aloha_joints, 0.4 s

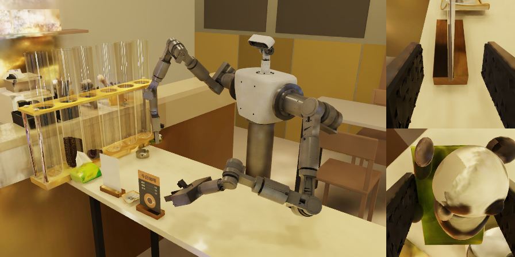R joints -138 -100 77 -112 35 -29 -19, 400 -499 80, -6 -1 -100, 25 97 -2, 46. L joints -117 -63 123 -101 -67 55 32, 620 222 127, 39 -78 -49, -89 -45 0, 36. Torso joints 371. Base. Camera 1114 1397 889, -43 -84 -34, -89 45 0
[-2.047, -1.105, 2.138, -1.767, -1.178, 0.955, 0.560, 0.38, -2.412, -1.753, 1.339, -1.961, 0.613, -0.508, -0.338, 0.49, 0.371, 0.000, 0.000, 0.000]

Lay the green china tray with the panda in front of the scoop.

[-2.047, -1.105, 2.138, -1.767, -1.178, 0.955, 0.560, 0.38, -2.389, -1.799, 1.370, -1.987, 0.641, -0.508, -0.317, 0.00, 0.371, 0.000, 0.000, 0.000]
